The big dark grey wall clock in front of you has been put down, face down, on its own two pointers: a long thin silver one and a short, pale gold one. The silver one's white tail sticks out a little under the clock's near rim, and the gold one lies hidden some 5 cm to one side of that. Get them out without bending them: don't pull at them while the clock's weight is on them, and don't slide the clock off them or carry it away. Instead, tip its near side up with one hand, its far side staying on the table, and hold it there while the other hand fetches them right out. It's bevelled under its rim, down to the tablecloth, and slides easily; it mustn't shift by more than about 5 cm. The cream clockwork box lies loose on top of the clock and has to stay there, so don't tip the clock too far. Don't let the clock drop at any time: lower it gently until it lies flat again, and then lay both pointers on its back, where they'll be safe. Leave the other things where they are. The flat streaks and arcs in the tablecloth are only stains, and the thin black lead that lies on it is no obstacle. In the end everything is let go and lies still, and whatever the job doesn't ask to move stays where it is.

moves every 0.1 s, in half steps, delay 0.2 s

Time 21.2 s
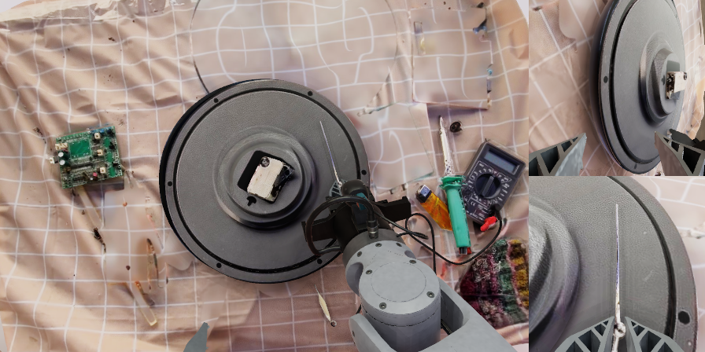C583 R528672272488578562597495524006e567567186 L484658220526556579518417553041e449555134

L498494506
L498496506
L498496506
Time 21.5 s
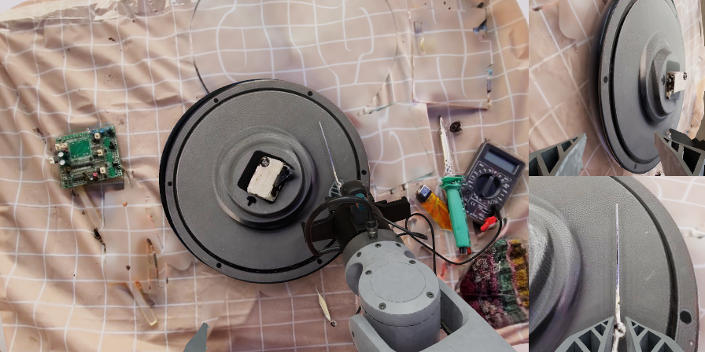C583 R528672271488578562597495524006e567567186 L483658220526556579518417553041e449555134

L498498503
L498498503
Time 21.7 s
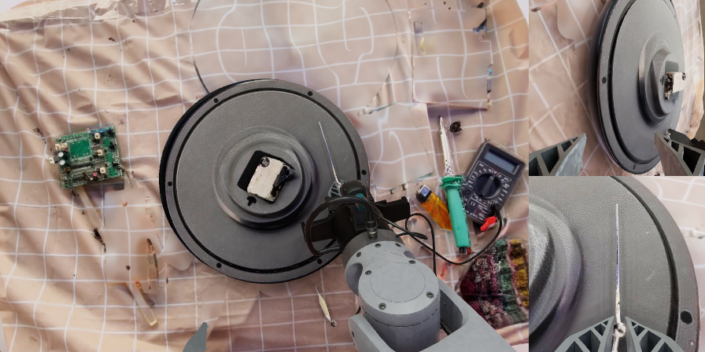C583 R528672272488578562597495525006e567567186 L483658220526556579518417553041e449555134

hold
hold
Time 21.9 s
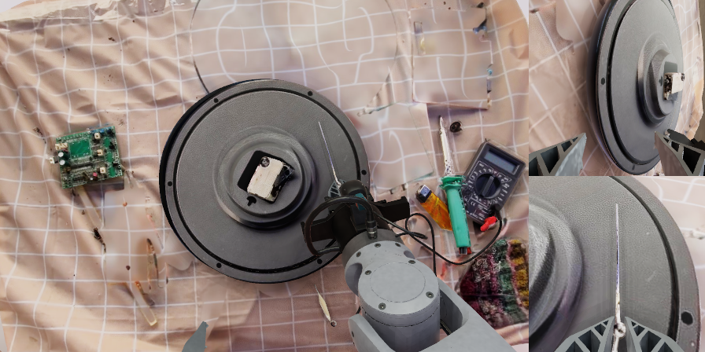C583 R528672272488578562597495525006e567567186 L483657221526555579518417552041e448555134

hold
R500500500500500500517
R500500500500500500517
R500500500500500500512
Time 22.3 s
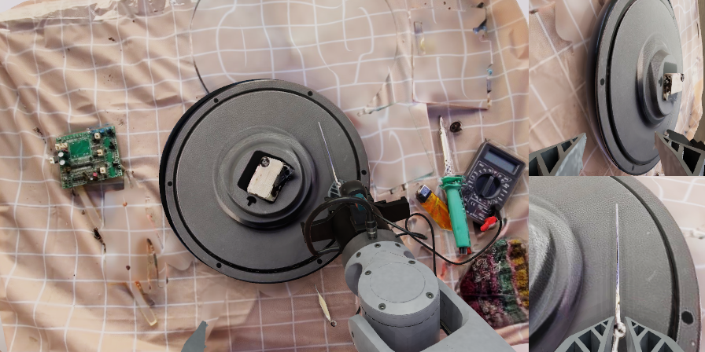C583 R528672271488578562597495525010e567567186 L483657221526555579518417552041e448555134

hold
hold
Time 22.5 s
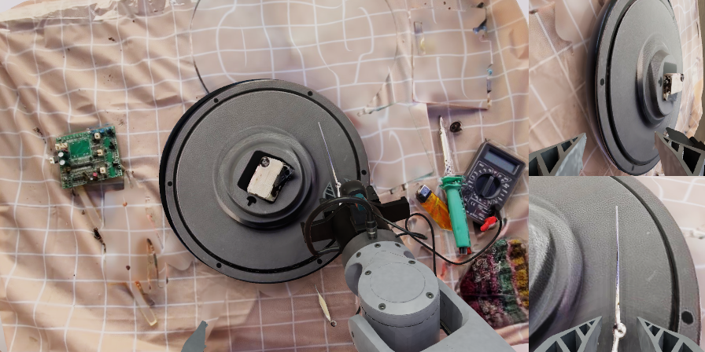C583 R528672271488578562597495525021e567567186 L483657221526555579518417552041e448555134

hold
hold
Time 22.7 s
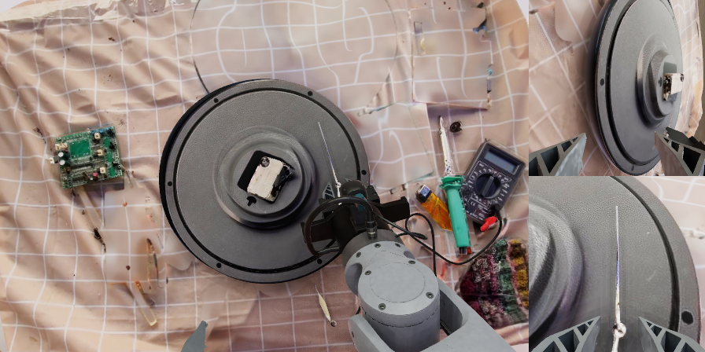C583 R528672271488578562597495525022e567567185 L483657221526555579518417552041e448555134

R501488496
R500478493
R503466463500498500500
R505460438500496500500
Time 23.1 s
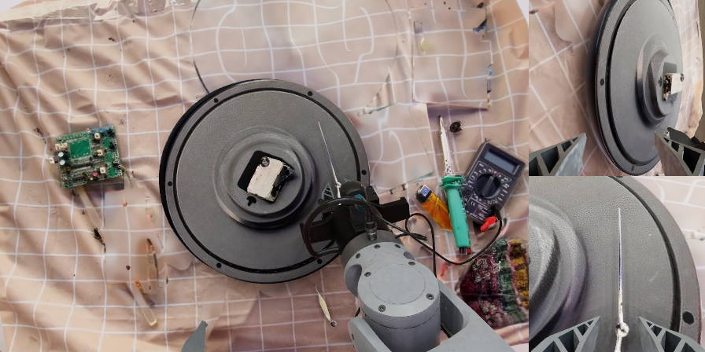C583 R527670271488578562597495525022e569566184 L483657221526555579518417552041e448555134

R505476395499490502500
R504494368499484502500
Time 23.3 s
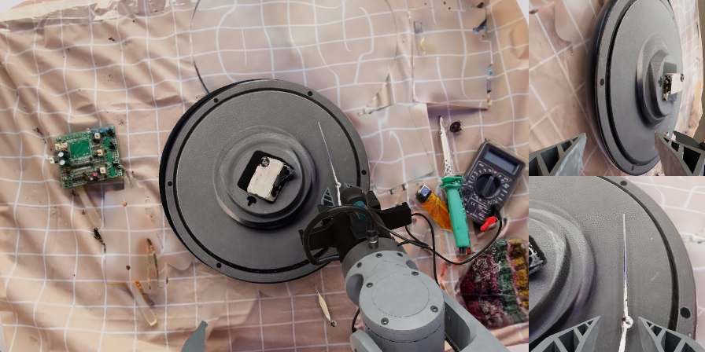C583 R527666267487577562596495526022e572566180 L483657221526555579518417552041e448555134

R504506349497482501500
R504506349498482503500
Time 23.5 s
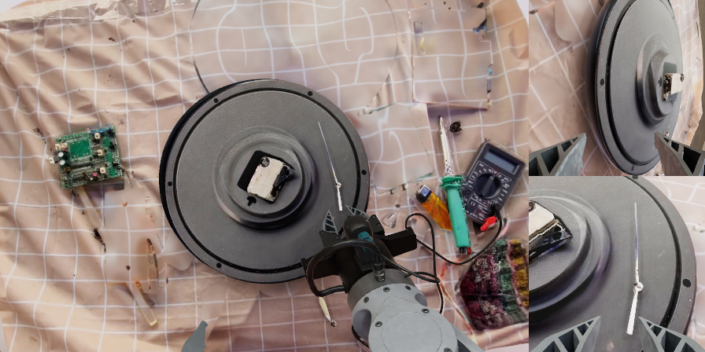C583 R526664257483577562595496530022e578564173 L483657221526555579518417552041e448555134

R504528361498482503500
R504554368497482501500
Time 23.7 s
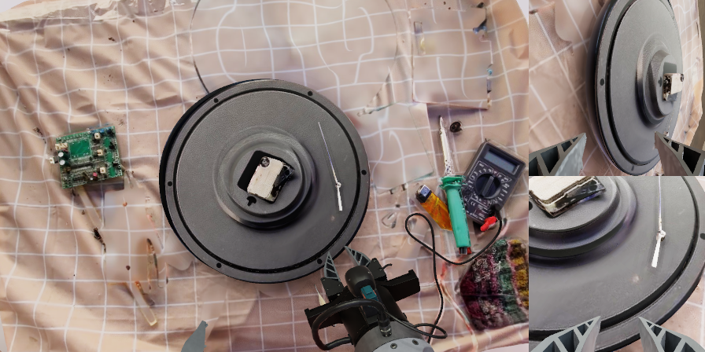C583 R526664243479577561593497536022e583561167 L483657221526555579518417552041e448555134

R505576410497488501500
R503586445497490501500
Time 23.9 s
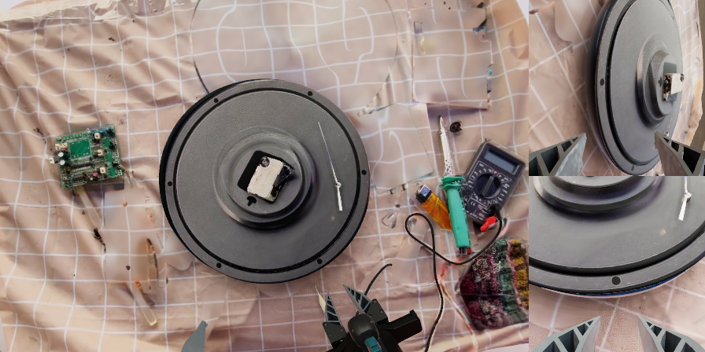C583 R526667230474576559591498542022e585559162 L483657221526555579518417552041e448555134

R501562481
R498540492
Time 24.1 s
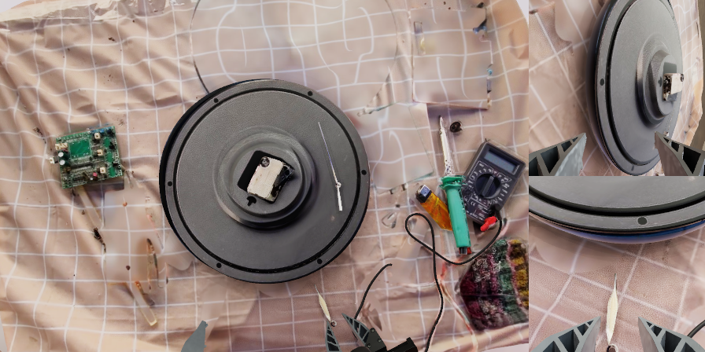C583 R527675221470577557588499547022e583560161 L483657221526555579518417552041e448555134

R496520499
R497512501
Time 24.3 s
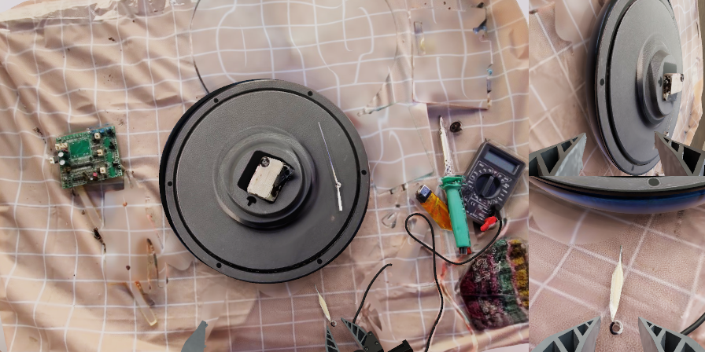C583 R527680219470577556588499548022e579562163 L483657221526555579518417552041e448555134

R499504504
R499500504
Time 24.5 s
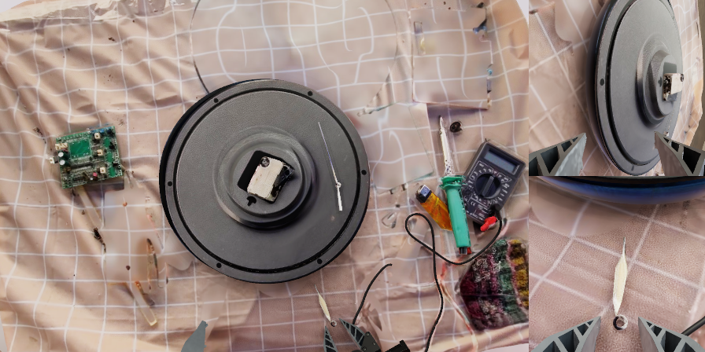C583 R527682218470577556588499548022e577563163 L483657221526555579518417552041e448555134

hold
hold
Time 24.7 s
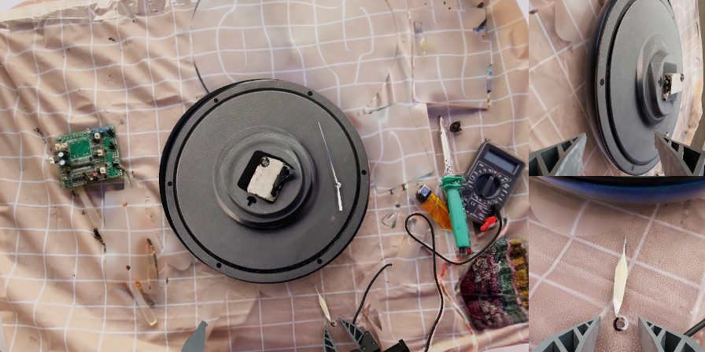C583 R527682219470577556588499548022e576563164 L483657221526555579518417552041e448555134

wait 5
R500502500500502500484
R502502501500502500484
